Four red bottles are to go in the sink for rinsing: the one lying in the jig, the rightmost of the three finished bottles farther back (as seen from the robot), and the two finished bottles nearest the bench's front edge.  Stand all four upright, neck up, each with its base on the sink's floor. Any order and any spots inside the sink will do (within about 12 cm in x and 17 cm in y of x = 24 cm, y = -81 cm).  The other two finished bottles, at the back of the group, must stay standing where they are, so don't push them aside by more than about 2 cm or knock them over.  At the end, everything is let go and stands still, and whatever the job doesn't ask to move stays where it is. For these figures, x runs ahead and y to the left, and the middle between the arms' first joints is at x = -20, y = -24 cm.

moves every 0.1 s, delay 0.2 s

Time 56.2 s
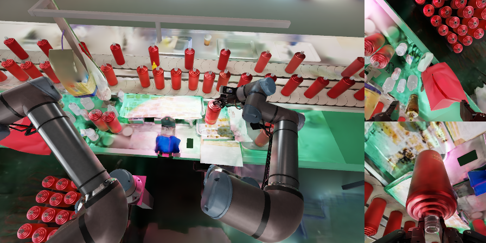C558 R557692397448577538442500419022 L343644343467588533429500429088

R624505505
R625505502500502500490
R625505497
R625505494
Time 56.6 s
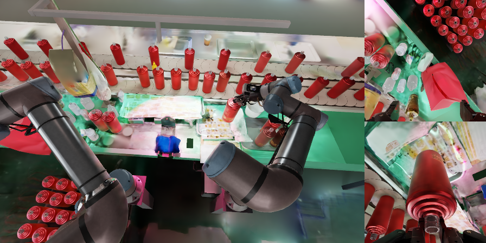C558 R587693401449577539440500420022 L343644343467588533429500429088

R618513491
R610521489
R590540489
R571556490
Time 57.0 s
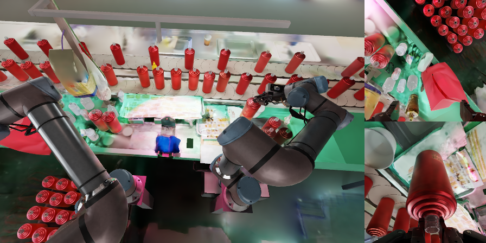C558 R617694402450577539439501421022 L343644343467588533429500429088

R548568492
R530576495
R516580496
R507581497
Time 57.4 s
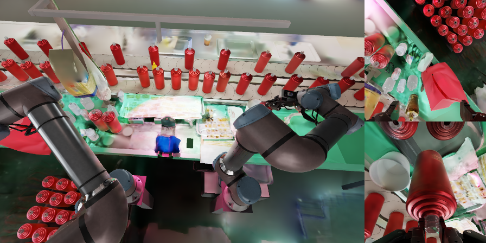C558 R636706401450577540439501421022 L343644343467588533429500429088

R503577498
R500573498
R499560498
R499549498
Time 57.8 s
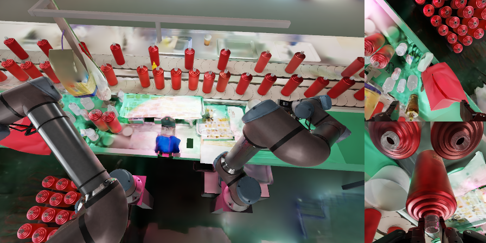C558 R639724400450577539439501421022 L343644343467588533429500429088

R499535499
R499526499
R499517499
R499512499
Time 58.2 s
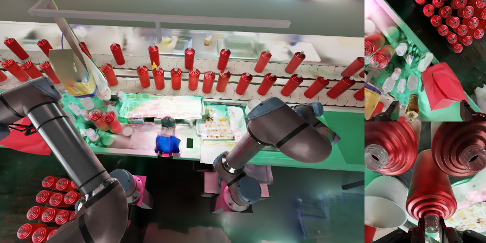C558 R639737400450577539439501421022 L343644343467588533429500429088

R499507499500500501527
R499504499500500501527
R499503499500500501527
R499502499500500501527
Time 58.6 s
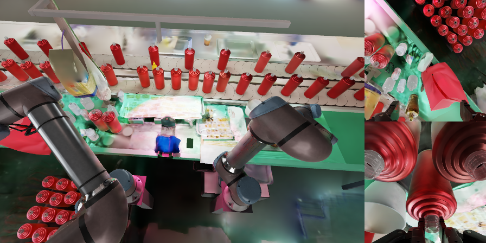C558 R639740400450577539439501421022 L343644343467588533429500429088

R499502499500500501524
R499502499499500501509
hold
hold
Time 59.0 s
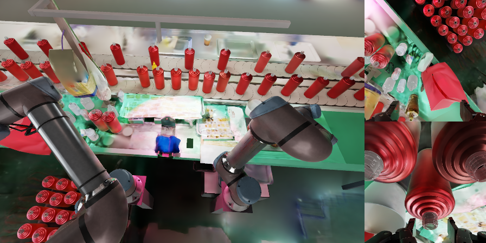C558 R639740400449577540439501421048 L343644343467588533429500429088

hold
hold
hold
hold
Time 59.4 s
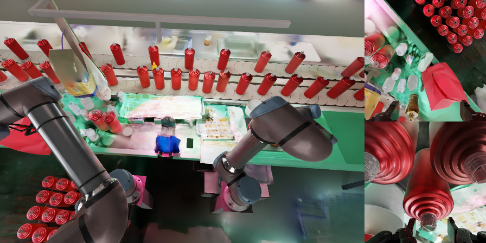C558 R638740400449577539439499421048 L343644343467588533429500429088

hold
R501492500
R501484499
R504464497
R507446494
R516431486
R524422479
R532421472
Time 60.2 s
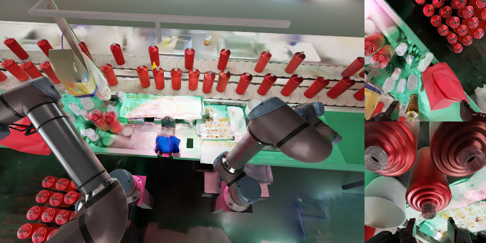C558 R639733399449577539439499421048 L343644343467588533429500429088

R537422468
R533435471
R527448475
R518465483
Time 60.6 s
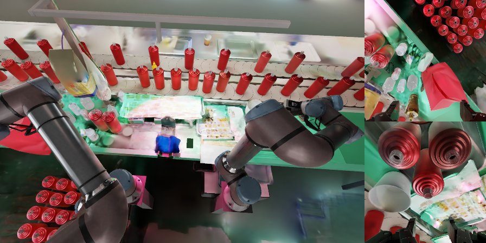C558 R647715394449577539439499421048 L343644343467588533429500429088

R511479489
R506488494
R503494497
R501497499
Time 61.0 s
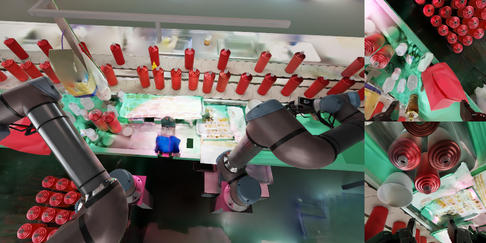C558 R652705390449577539439499421048 L343644343467588533429500429088

hold
hold
hold
hold
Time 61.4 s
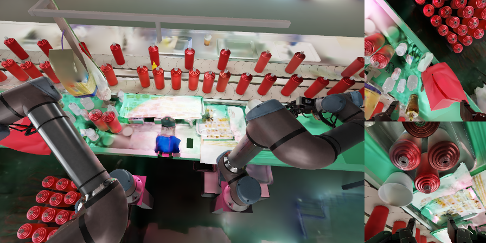C558 R653704389449577539439499421048 L343644343467588533429500429088

hold
hold
hold
hold
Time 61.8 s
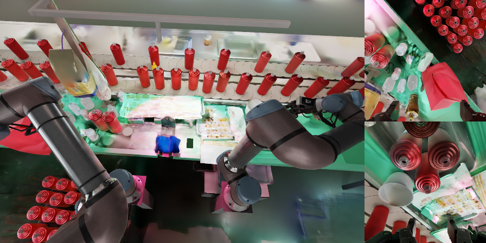C558 R653704389449577539439500421048 L343644343467588533429500429088

hold
hold
hold
hold
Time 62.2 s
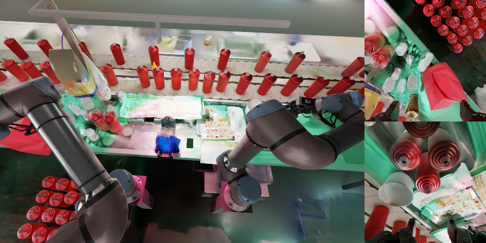C558 R653704389449577539439500421048 L343644343467588533429500429088

hold
hold
hold
hold
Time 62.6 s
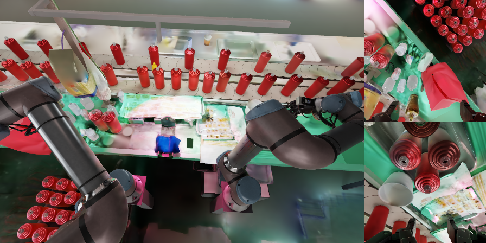C558 R653704389449577539439500421048 L343644343467588533429500429088

done
